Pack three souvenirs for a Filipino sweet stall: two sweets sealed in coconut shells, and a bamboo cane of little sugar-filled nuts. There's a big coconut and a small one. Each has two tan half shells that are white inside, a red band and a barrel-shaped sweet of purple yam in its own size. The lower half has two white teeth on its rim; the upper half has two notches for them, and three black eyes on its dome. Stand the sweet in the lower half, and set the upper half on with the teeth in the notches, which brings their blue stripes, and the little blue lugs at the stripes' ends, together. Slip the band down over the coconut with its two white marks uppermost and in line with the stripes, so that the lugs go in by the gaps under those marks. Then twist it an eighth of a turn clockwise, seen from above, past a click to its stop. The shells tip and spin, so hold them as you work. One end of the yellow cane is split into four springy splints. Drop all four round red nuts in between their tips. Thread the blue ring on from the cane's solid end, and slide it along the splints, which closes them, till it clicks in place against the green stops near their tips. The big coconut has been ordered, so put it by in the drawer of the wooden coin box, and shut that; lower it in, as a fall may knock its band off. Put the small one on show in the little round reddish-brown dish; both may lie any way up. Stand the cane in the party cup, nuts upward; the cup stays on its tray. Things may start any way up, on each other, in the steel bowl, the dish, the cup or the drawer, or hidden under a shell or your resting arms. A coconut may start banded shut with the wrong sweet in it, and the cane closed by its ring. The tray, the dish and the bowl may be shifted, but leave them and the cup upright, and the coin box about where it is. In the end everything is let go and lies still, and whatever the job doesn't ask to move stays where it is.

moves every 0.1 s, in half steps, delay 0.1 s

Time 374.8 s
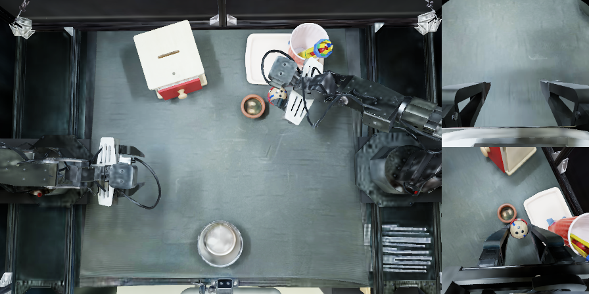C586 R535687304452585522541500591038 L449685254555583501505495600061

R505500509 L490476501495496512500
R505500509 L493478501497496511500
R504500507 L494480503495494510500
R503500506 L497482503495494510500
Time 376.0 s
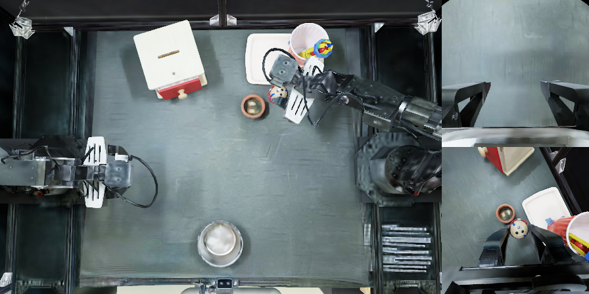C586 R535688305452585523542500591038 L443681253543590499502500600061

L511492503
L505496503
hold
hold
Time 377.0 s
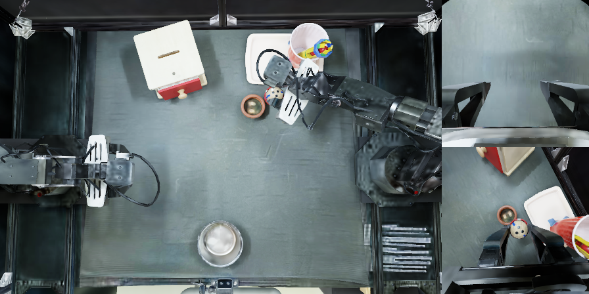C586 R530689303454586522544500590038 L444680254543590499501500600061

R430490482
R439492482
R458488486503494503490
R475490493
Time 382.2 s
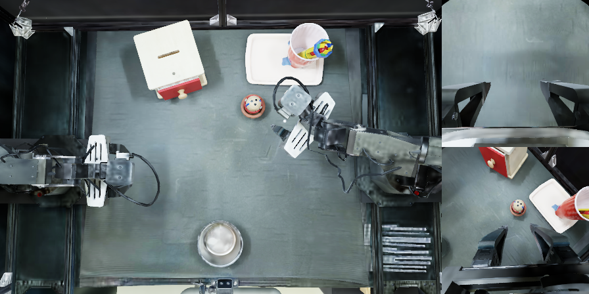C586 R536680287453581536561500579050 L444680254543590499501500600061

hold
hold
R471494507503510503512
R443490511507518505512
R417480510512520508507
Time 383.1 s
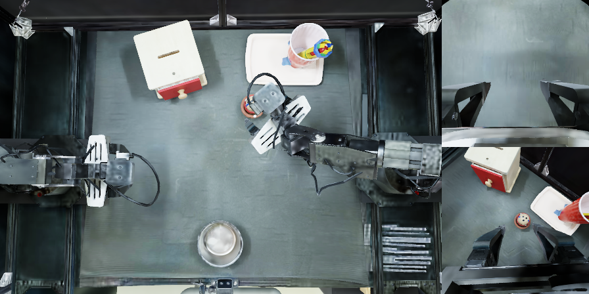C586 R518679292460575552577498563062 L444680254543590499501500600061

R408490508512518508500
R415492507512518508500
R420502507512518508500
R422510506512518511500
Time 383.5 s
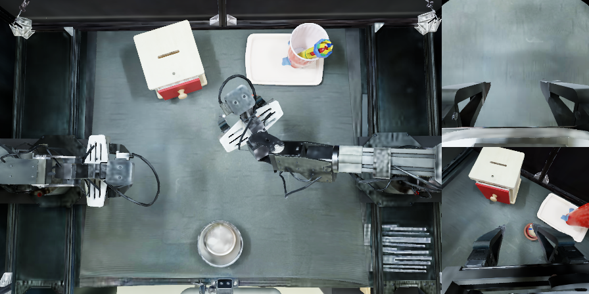C586 R504681294465571562585497553062 L444680254543590499501500600061

R423518504512516511500
R425520503511514509500
R425524503511514509500
R428528503511516509500
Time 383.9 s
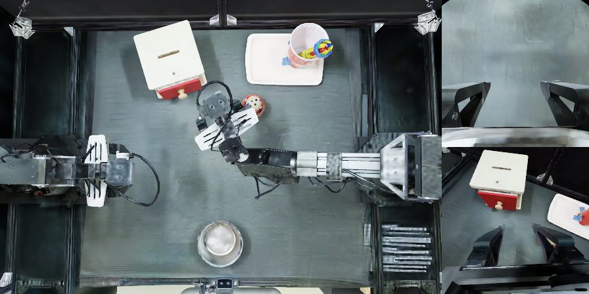C586 R493689296470566569591497542062 L444680254543590499501500600061

R449508500508510509500
R449508500508510509500
R438512502509512510500
R430522503511516509500
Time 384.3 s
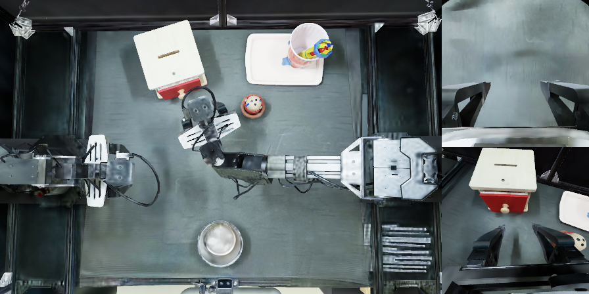C586 R484697298475562574594498534062 L444680254543590499501500600061

R448502498508510509500
R459494505505506509500
R459492518505506509500
R464488529505504506500
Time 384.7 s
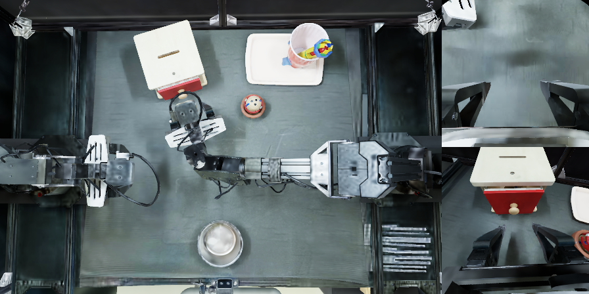C586 R477703299478559578596498529062 L444680254543590499501500600061

R472480538504502507500
R479476546503502506500
R482474546503500506500
R484472530503500506500
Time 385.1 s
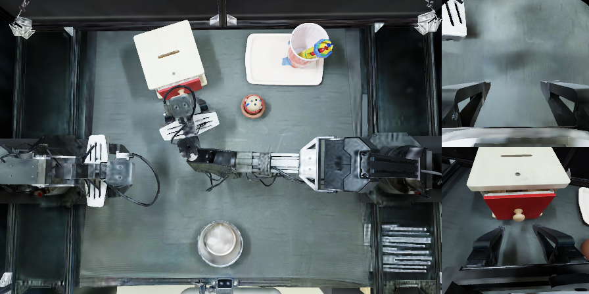C586 R475705305480559578596498527062 L444680254543590499501500600061

R485470522503500506500
R483468520503498506500
R484466515503498506500
R488468519503500506500
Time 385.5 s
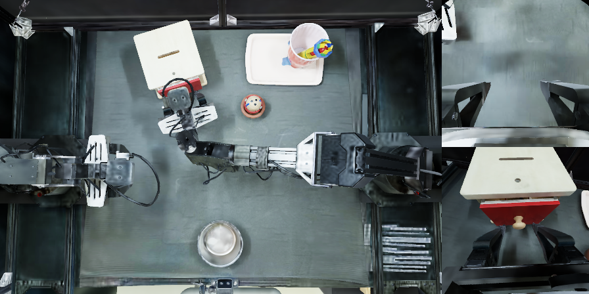C586 R473706308479559578596498527062 L444680254543590499501500600061

R488468519503500506500
R488466519503500506500
R487466522503500506500
R489466523503500506500
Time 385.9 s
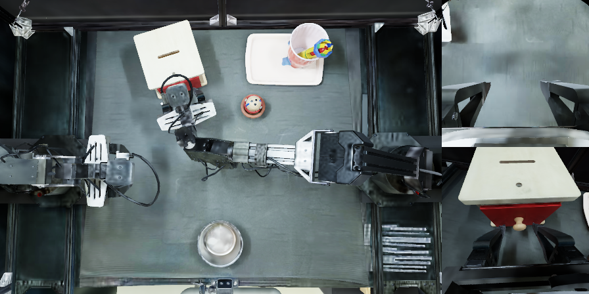C586 R473706311479559578596498527062 L444680254543590499501500600061

R487468522
R488464516503500506500
R491468511
R491464508503500506500
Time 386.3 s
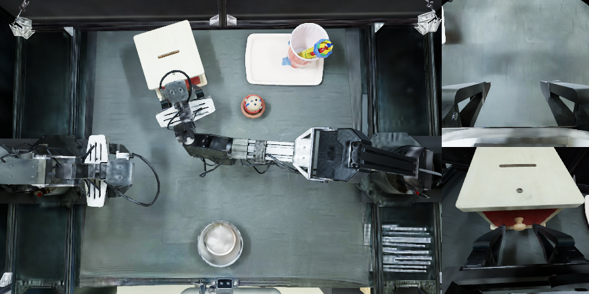C586 R472706313479558578596498527062 L444680254543590499501500600061

R491464505503500506500
R491466505503500506500
R491466505503500506500
R494468505
R494472505
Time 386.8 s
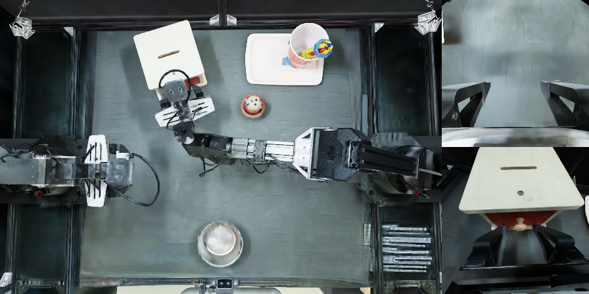C586 R471705313478558578596499528062 L444680254543590499501500600061

R497476505
R497480503
R497482503
R499488501
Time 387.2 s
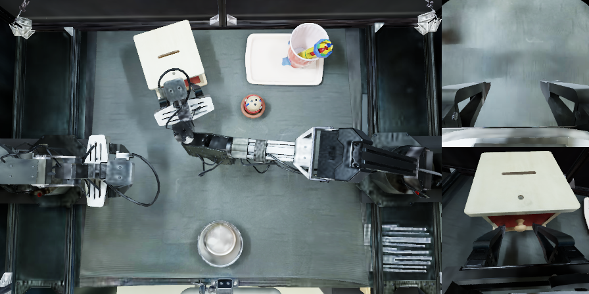C586 R471703313478557579596499528062 L444680254543590499501500600061

R499494501
hold
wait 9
R505500488
R507502475
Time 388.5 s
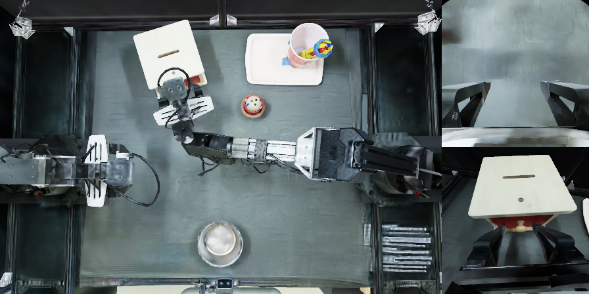C586 R471702313477557579596500527062 L444680254543590499501500600061

R509502462
R513508451
R512508438
R511500437497496497500
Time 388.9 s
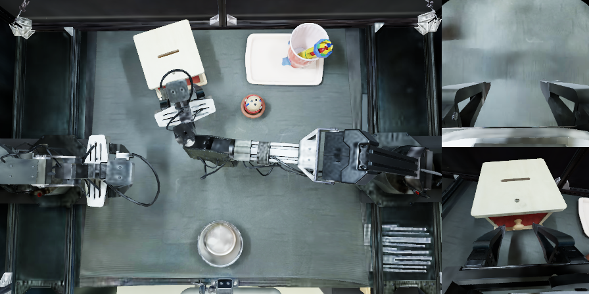C586 R473700310478556580597501526062 L444680254543590499501500600061

R510502448
R513492445
R519486440
R513490448
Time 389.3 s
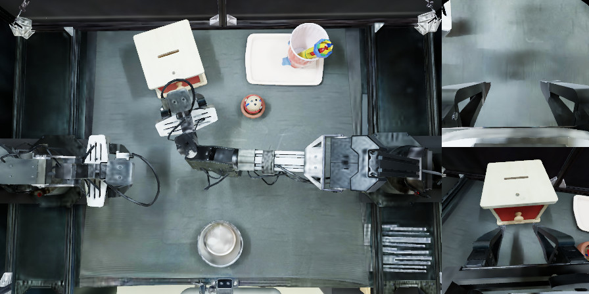C586 R474695304478556580597502526062 L444680254543590499501500600061

R506506462
R507520475497498494500
R509522484497498494500
R507520483
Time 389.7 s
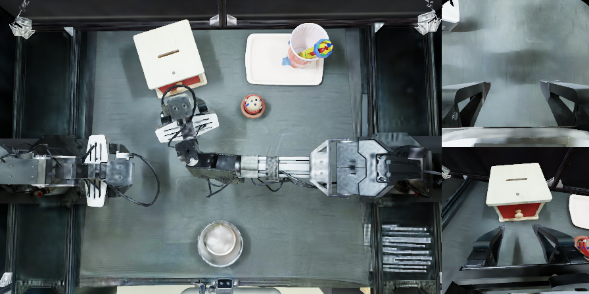C586 R474693301477556579596502526062 L444680254543590499501500600061

R507520483
R502514485
R501510489
R499508493
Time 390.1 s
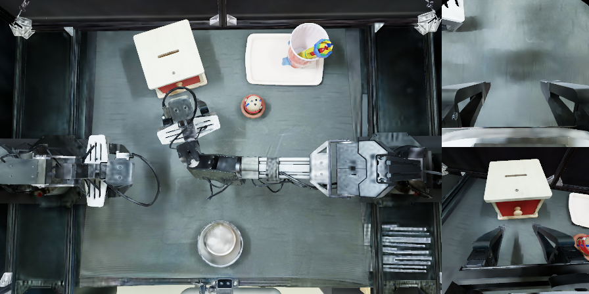C586 R475695299477557579596501527062 L444680254543590499501500600061

R501508499
R501506499
R500504500
R500504500
R500504500
hold
hold
hold
R499504499
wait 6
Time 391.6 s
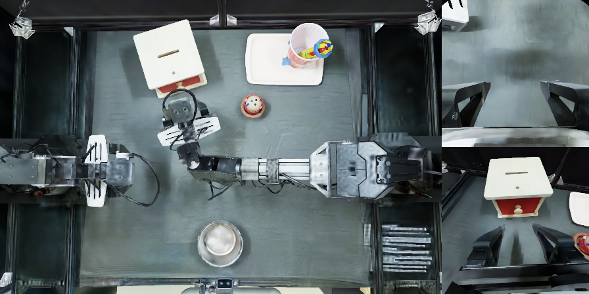C586 R475695299478558579596500527062 L444680254543590499501500600061

hold
hold
hold
hold
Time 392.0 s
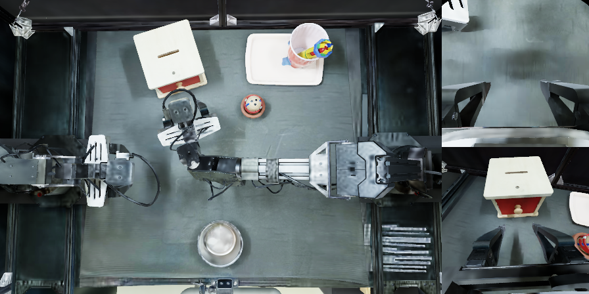C586 R475696299478558579596500527062 L444680254543590499501500600061

hold
hold
hold
hold
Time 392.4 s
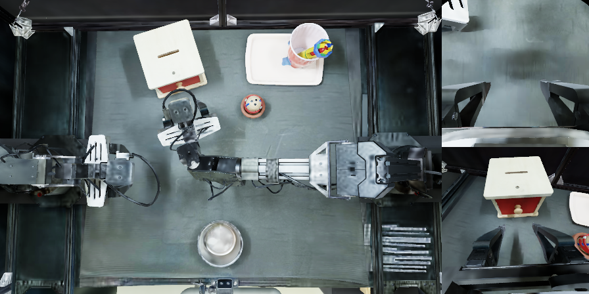C586 R475696299478558579596500527062 L444680254543590499501500600061

hold
hold
hold
hold
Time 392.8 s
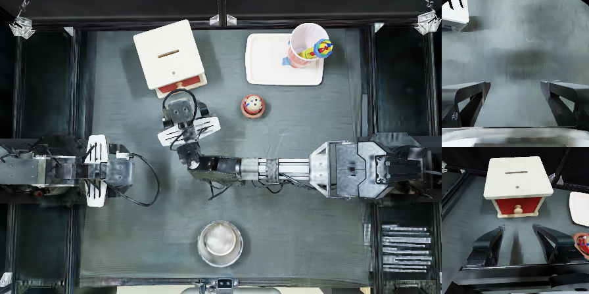C586 R475695299478558579596500527062 L444680254543590499501500600061

done
